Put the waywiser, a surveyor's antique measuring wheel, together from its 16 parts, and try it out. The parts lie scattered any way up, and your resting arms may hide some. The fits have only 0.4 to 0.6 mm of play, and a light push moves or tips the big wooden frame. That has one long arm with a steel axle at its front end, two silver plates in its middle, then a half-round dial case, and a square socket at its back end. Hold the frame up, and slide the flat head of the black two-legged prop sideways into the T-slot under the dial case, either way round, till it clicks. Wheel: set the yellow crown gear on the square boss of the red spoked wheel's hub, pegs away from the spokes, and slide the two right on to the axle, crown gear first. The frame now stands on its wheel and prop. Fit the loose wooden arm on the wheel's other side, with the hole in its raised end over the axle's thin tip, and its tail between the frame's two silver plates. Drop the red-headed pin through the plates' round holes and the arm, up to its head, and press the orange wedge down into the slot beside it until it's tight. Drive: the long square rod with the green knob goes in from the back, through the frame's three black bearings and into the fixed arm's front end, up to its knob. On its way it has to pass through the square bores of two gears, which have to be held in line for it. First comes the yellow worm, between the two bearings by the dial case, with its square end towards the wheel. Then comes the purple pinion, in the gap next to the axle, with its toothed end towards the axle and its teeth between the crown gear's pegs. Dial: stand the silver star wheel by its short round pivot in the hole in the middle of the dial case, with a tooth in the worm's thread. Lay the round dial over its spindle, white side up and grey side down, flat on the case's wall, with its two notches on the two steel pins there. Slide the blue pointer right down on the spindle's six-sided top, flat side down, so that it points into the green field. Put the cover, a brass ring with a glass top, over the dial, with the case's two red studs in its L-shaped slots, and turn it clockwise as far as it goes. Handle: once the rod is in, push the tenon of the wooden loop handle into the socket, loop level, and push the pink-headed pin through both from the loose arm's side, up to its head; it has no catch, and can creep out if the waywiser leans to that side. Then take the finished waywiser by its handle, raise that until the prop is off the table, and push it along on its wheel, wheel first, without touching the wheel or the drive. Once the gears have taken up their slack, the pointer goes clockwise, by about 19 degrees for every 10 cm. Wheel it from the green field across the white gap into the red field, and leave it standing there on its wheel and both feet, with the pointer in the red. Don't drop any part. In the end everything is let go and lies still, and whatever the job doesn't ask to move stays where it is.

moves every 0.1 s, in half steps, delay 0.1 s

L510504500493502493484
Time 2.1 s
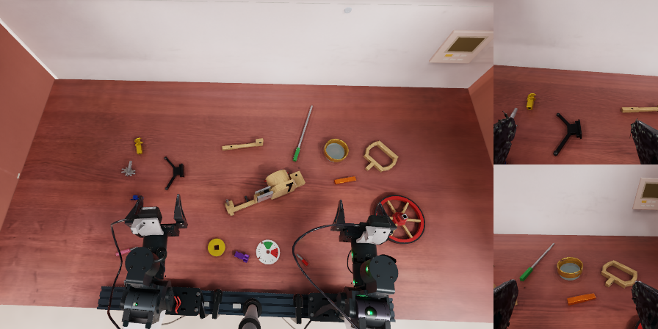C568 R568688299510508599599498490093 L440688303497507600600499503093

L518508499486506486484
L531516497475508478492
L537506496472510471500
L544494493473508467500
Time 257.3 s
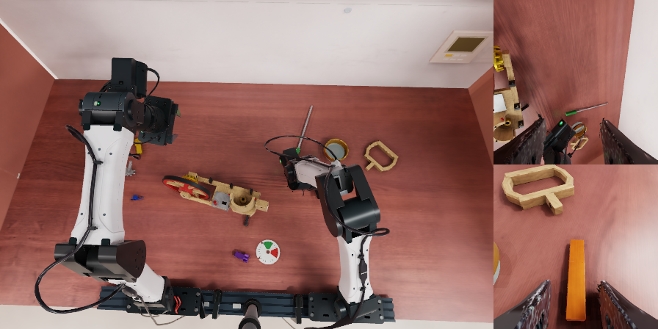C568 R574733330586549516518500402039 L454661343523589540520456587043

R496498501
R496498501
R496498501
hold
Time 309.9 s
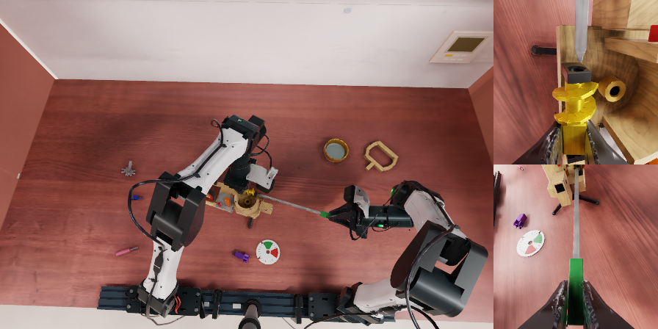C568 R555708292416553514533529590012 L490714315503596471467474409016

R513498508505496497490 L486498510505500507490
R511498508 L489498506503500505490
R511498508 L493498507
R511498508 L495498505
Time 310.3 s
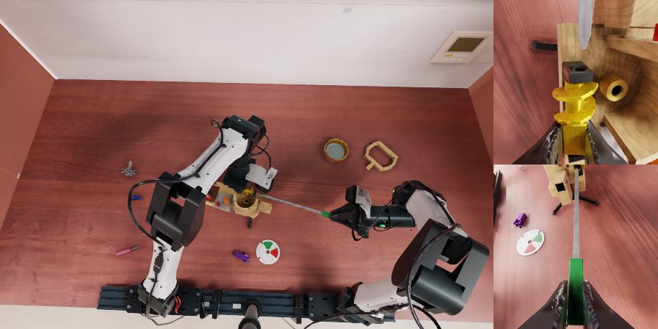C568 R555708293416553514533528590012 L489714315501596473467474409016

R509498508 L495498505
R507500505 L495498503
R504500501 L495498503
L497498504
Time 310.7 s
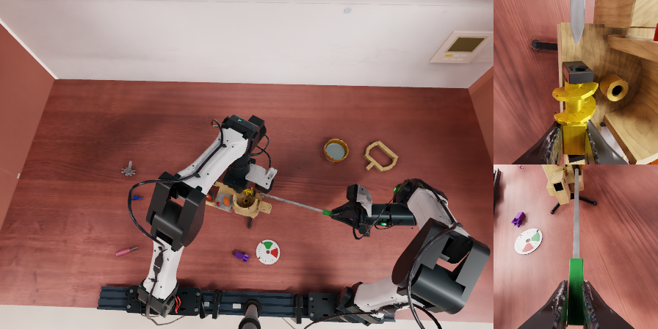C568 R556708294417553514532526591012 L489714316500596473467474409016

L498498502
L498498502
hold
hold
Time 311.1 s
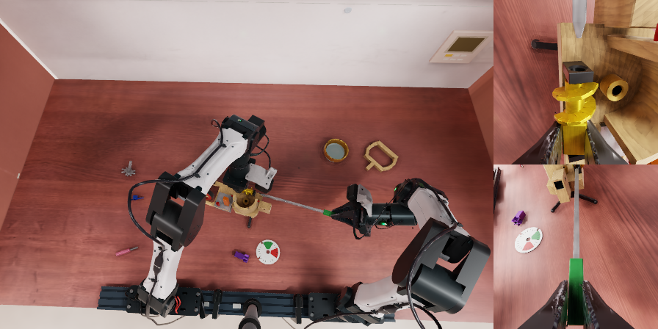C568 R557708293417554514532526591012 L488714316500596473467475409016

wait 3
R495502503 L498498498
R491502505 L495496495498498502490
R485502506 L497498495
R483502507
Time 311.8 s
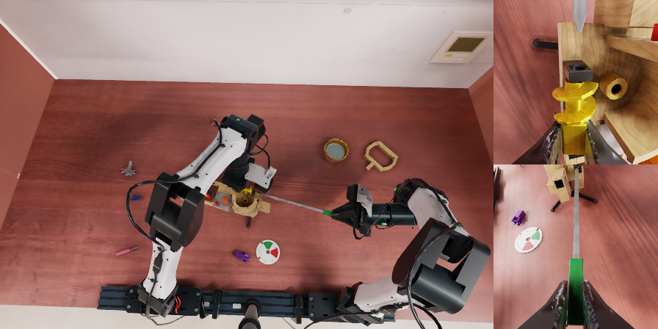C568 R557708294417554514532526591012 L488713316500597474468475409016

R477502506
R475500506
R477498502
R480496497
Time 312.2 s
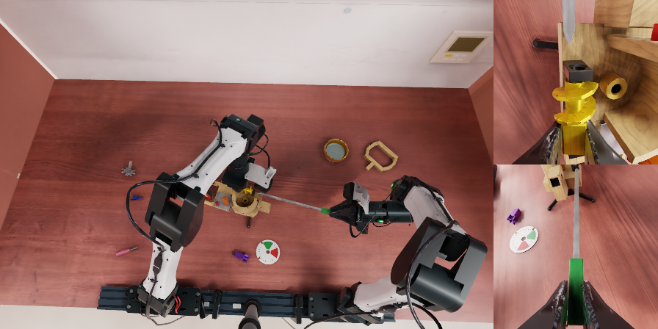C568 R555709295418555513532525591012 L488713316500597474468475409016

R485494495
R485494495
R485494495
R485494495
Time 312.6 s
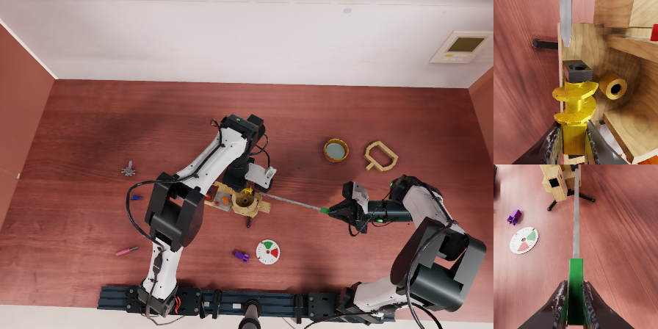C568 R555709295418555513532526591012 L488713316500596474468475409016

R487494496
R492494499
R496496499
hold
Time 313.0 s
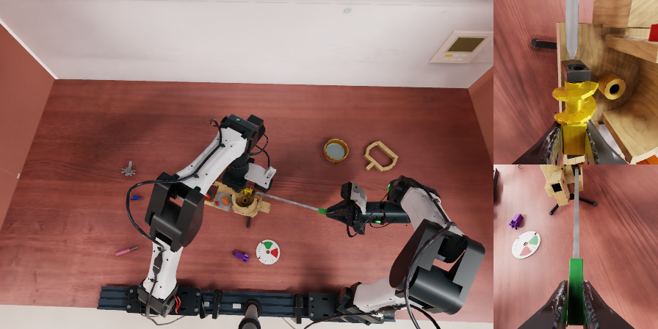C568 R553708295417554514533527591012 L488713316500596473468475409016

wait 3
R498500500
R496500499
R494500499
R492500501
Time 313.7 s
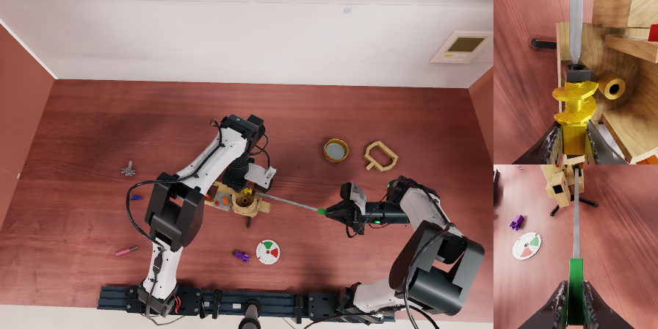C568 R553708295417554514532527591012 L488713316500596473468475409016

R491500503
R489500502
R489500504
R489500504
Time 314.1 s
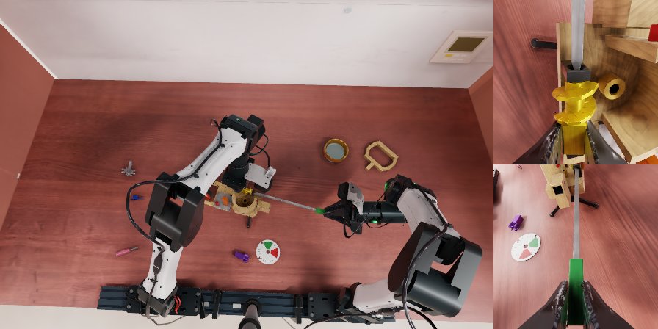C568 R551709295417554514532526591012 L488713316500596473468475409016

R489500504
R489500502
R494500501
hold
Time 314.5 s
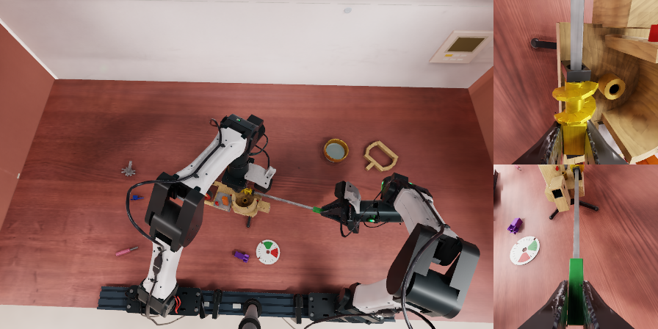C568 R549709296417554514532526591012 L488713316500596473469475409016

hold
hold
R493498503502500502490 L504500501
R487494506501500504490 L508500501500502498490
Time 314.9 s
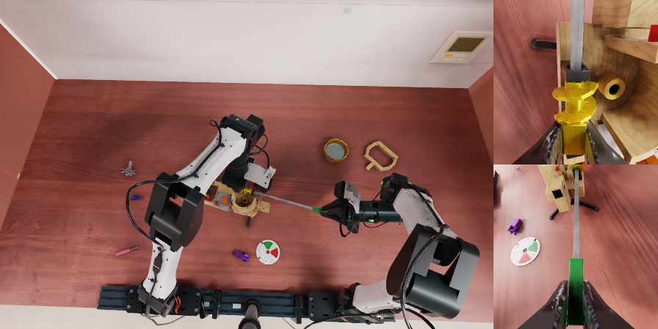C568 R549709296417554514532526591012 L488713316499596473469475408016

R481492507 L510500500501502496490
R476492508501498506490 L514502498499502494490
R472492508501500506490 L516500499499502492490
R472494508501500506490 L517500497499502492490
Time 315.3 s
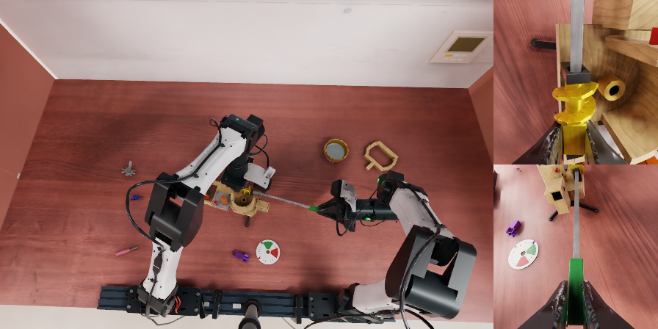C568 R547709297417554514532525591012 L487713316498596474469475408016

R470492507499500506490 L517500497499502492490
R468492507497500506490 L515500496499502494490
R469492505497502506490 L514500498499502494490
R469492505497502506490 L516500499499502492490
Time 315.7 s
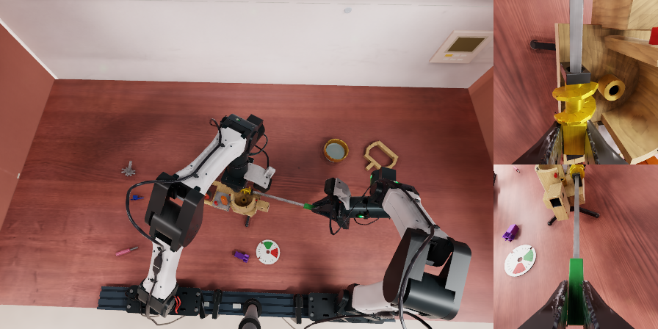C568 R542709299417554514531524592012 L487713316499596474469475408016

R469494505497502508490 L514500498499502494490
R469494505497500508490 L513500496497502493490
R479492503497502506490 L509500497
R479492503497500506490 L506500499
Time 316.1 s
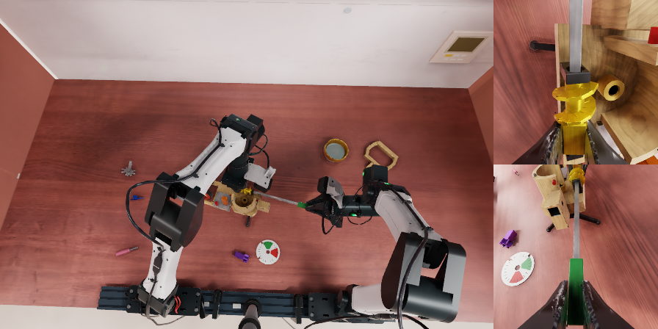C568 R539709300416553514531525592012 L488713316500596473469474409016

R479492503 L504500501
R479494505 L504500501
R479494505 L504500501
R477494504 L506500499
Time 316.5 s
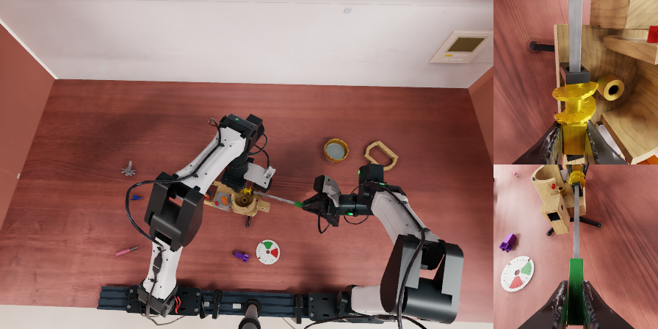C568 R537709300417553514531525592012 L487713316500596473468474409016

R475494504 L508500499
R482492501 L509500497
R488492500 L509500497
R492492499 L508500499
